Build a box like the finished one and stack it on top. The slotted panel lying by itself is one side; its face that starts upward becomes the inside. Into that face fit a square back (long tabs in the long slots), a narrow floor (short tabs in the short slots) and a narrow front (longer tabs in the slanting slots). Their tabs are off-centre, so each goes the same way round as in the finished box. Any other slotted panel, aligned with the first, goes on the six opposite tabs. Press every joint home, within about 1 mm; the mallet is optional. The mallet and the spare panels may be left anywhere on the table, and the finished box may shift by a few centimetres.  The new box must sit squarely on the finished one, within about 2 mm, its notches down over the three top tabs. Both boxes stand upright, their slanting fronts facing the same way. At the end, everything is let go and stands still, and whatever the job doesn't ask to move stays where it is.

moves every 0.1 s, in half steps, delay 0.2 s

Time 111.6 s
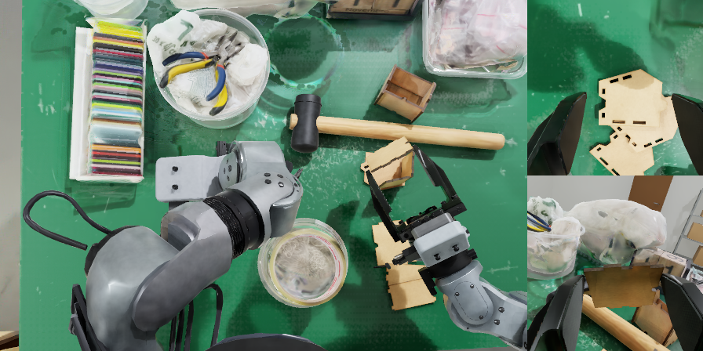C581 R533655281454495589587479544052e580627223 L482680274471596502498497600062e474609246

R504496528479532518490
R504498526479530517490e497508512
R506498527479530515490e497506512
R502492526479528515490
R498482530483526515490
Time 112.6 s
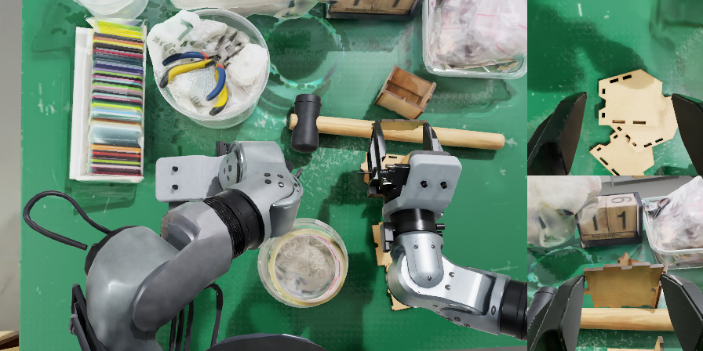C581 R538660292501527596599510496052e576628233 L482680274471596502498497600062e474609246

R505514490
R501506490510498501490
R497506490510494501490
R494500494510494501490
R494494498510494501490
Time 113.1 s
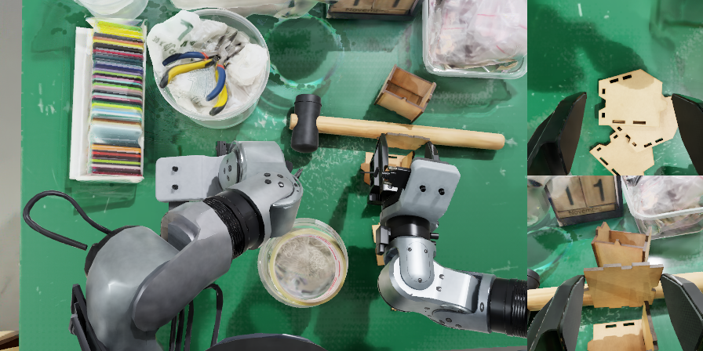C581 R541668288509534594598511486052e576632236 L482680274471596502498497600062e474609246

R492486503510496501490
R494484506508496501490
R491482507508496501490
R493482508508496501490
R491484507508494501490
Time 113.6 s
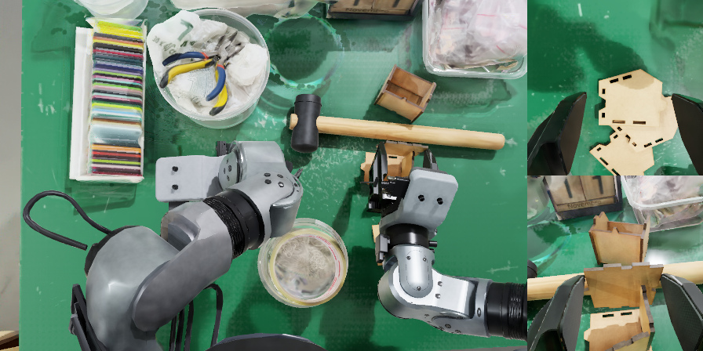C581 R541670287509533594598511487052e576634236 L482680274471596502498497600062e474609246

R493482508508494501490
R494484506508496501490
R496488504
R496494502
hold
hold
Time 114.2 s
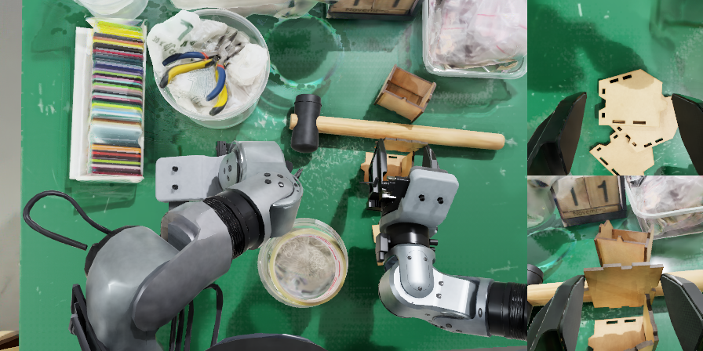C581 R540668288507530595599512489052e576633235 L482680274471596502498497600062e474609246

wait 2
R496506498496498506490
R490512495491498511490
R492516495489498509490
R496518496494500506490
R500516496
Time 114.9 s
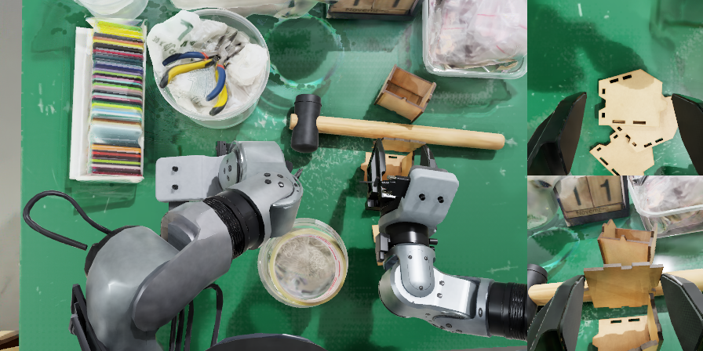C581 R540668288505532595598515490052e576633235 L482680274471596502498497600062e474609246

R500514496
R500510496
R500512496
R502512496
R502514496
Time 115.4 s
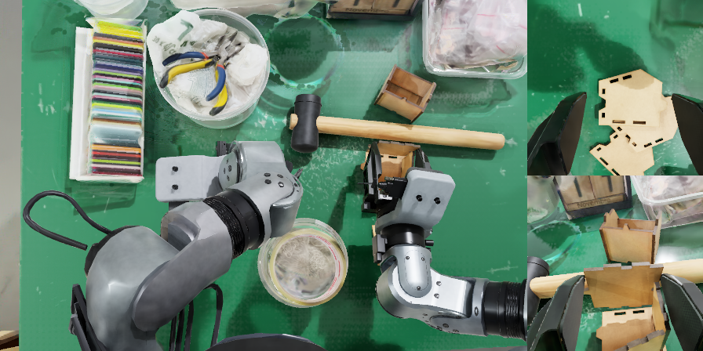C581 R539671287504533594598517490052e576635236 L482680274471596502498497600062e474609246

R500514496
R500514496
R502514494498500496490
R502514494
R500514494497500492490
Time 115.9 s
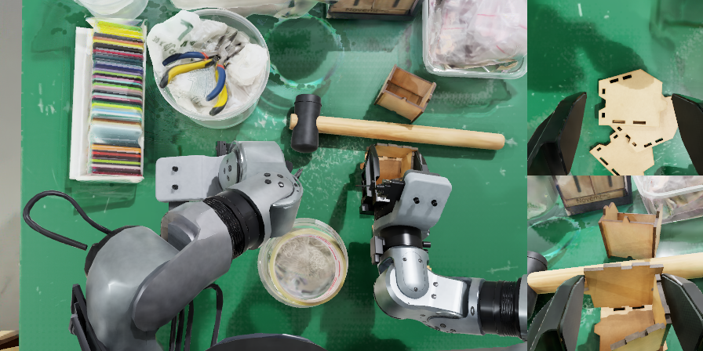C581 R539673287504533594598517490052e575637237 L482680274471596502498497600062e474609246

R501516492493500487490
R503518492493504485490
R503520490493506485490
R505520490495500488490
R507522490493492487490
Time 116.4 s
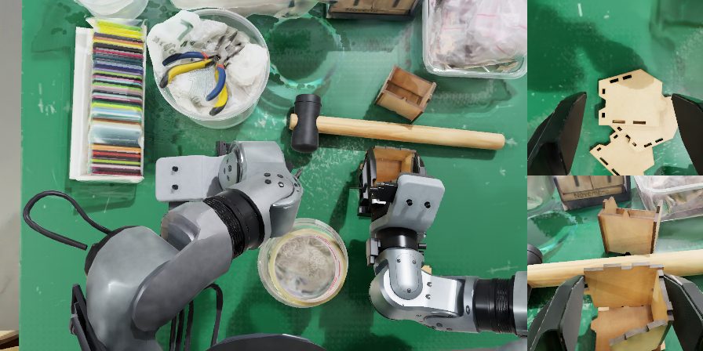C581 R538674286507533594599511489052e575638238 L482680274471596502498497600062e474609246

R507524490491496489490
R507528490489504491490
R505526490488506493490
R507524490490504495490
R507524490490500495490
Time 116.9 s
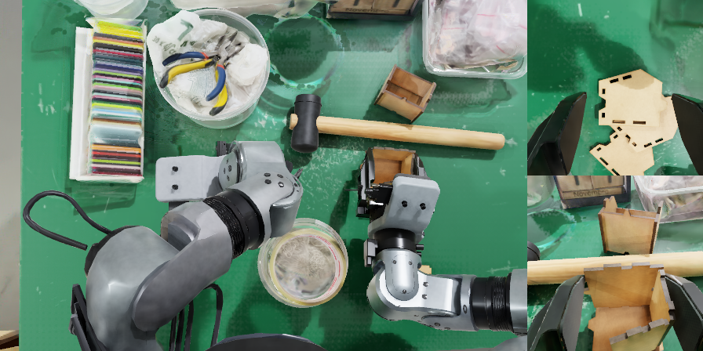C581 R538674286508532594599508489052e574638239 L482680274471596502498497600062e474609246

R507524490490500495490
R507524490490500495490
R505524488488502495490
R505520490490502495490
R505520490490502495490
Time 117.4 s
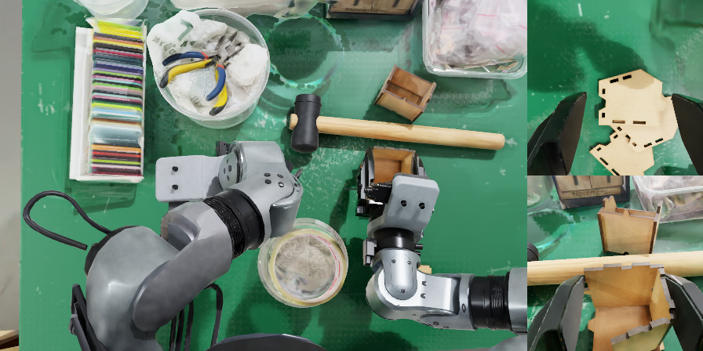C581 R538674286508532594599508489052e574638239 L482680274471596502498497600062e474609246

R505520490490500495490
R505520490490500495490
R505520490492500495490
R505518490492500497490
R505518490492500497490
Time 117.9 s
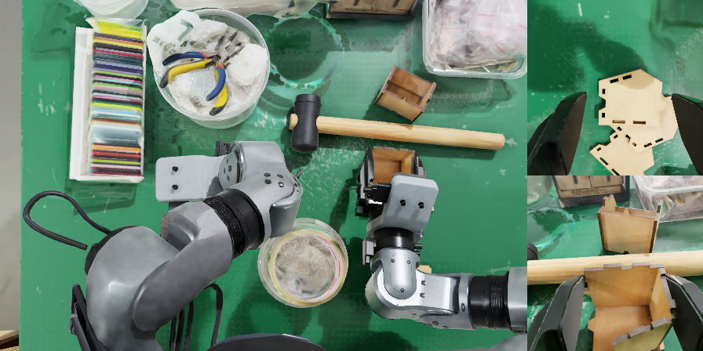C581 R538675286508533594599507489052e574638239 L482680274471596502498497600062e474609246

R505518490492500497490
R505518490492502497490
R505518490492502497490
R505518490492502497490
R505518490492500495490
R505520490490502493490
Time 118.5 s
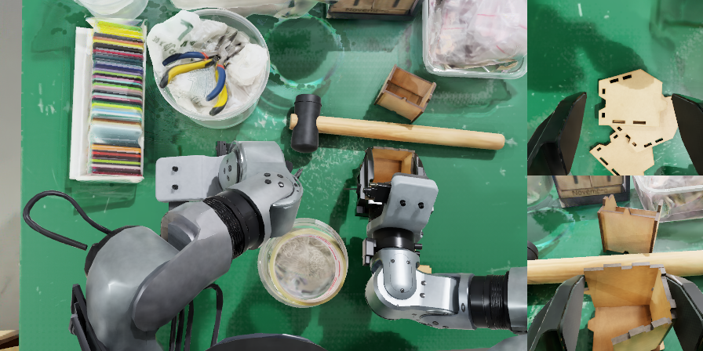C581 R538675286508533594599507489052e574639239 L482680274471596502498497600062e474609246

R503520490491502491490
R503522490489504489490
R503522490489504489490
R505522490489502491490
R507522488490500495490
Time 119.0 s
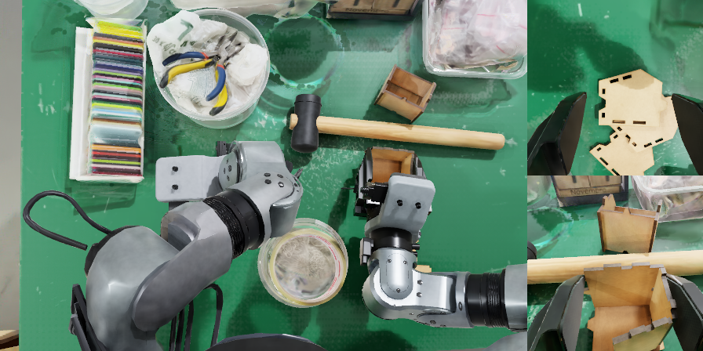C581 R538675286511533594599505487052e573639240 L482680274471596502498497600062e474609246

R507522490490498495490
R507522490490500495490
R507522488490500495490
R507522488490500495490
R507522488490500495490
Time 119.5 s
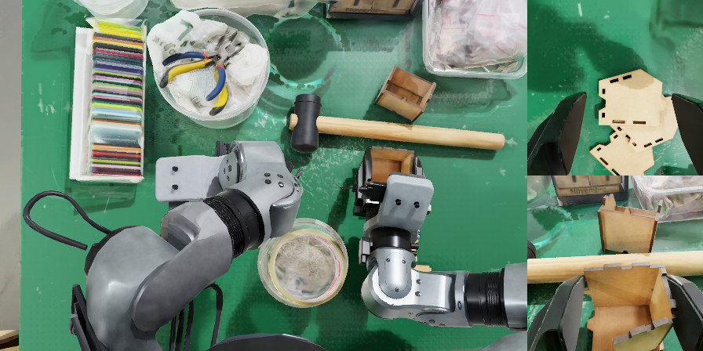C581 R538675286511533594599504487052e573639240 L482680274471596502498497600062e474609246

R507522488490502495490
R507522488490502495490
R505522490490500495490
R505522490490500495490
R505522490490500495490
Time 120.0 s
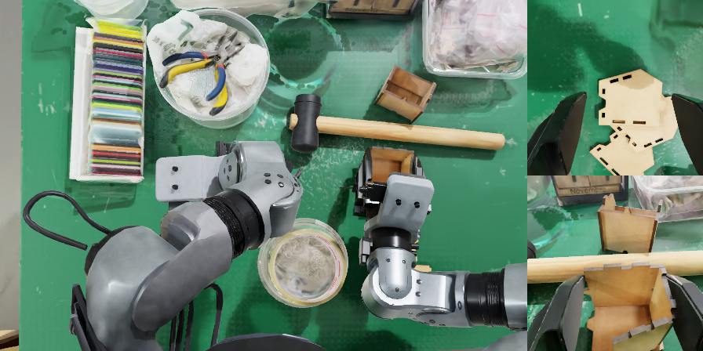C581 R538675286511533594599504487052e573639240 L482680274471596502498497600062e474609246

R507522488490500495490
R507522488490500495490
R505522488490500495490
R507522488490502495490
R507522488490502495490
R502508496498500500490 L500508504500500498500
R500496502504500502490 L500518506500502496500
R498490500504498502490 L502526506
R500490498502496502490 L500524504
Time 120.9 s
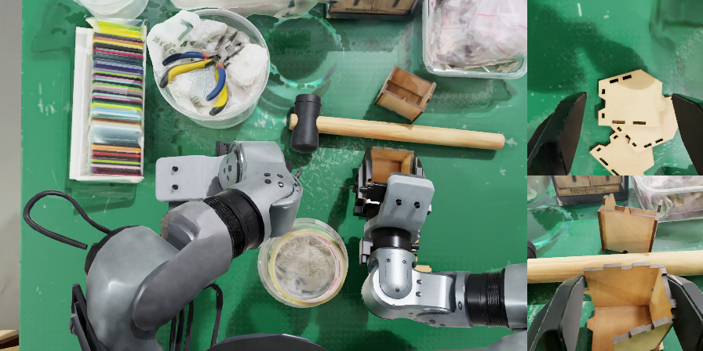C581 R538675286510533594599504488052e573638240 L482680274472596502498497600063e474610247

R494488496500486500490 L500520502
R488488495500478500490 L502516500
R480490495500466500490 L502510500
R474494494500454502490 L502506500
R470496494502446500490 L502504500
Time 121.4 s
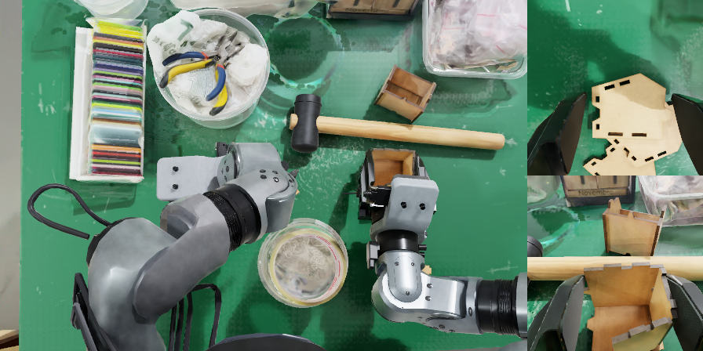C581 R538673286502533594600504496052e575636237 L482685274473596503499497600063e474612248

R466498494500440500490 L502504498
R464498493502436500490 L502504498500498500476
R468498494502436500490 L502502498498500500476
R471500492500436500490 L500502500500500500485
R472498494500436498490 L500502500500500498485
